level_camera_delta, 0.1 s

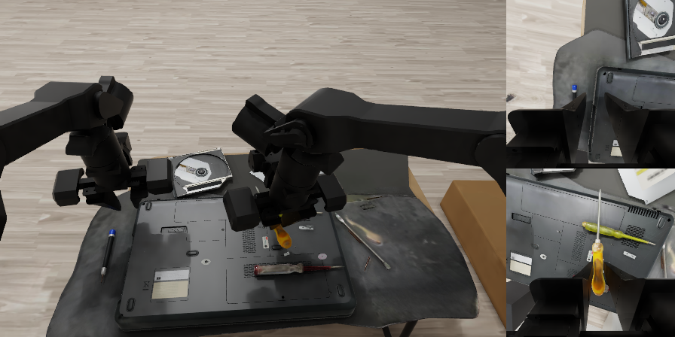R 41 485 367, -15 98 12, 94 10 32, 14. L -230 500 421, -1 99 14, 99 -1 16, 28. Camera 583, 0 70 72, 100 0 0

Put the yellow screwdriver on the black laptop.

R433496472501522504486 L464510451488506501494
